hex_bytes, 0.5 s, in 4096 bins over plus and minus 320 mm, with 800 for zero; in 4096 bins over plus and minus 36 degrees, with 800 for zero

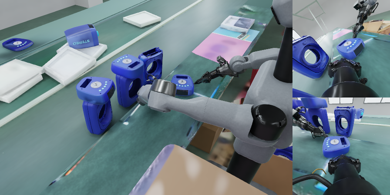R 324 864 1190, -75 64 18, 24 1 97, 0. L 144 863 1138, 47 43 77, 65 42 -63, 0. Camera 888, 0 64 77, 100 -1 0

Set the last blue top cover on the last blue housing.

8687D480482482E7F5FFF8728278177CE82A808FFF
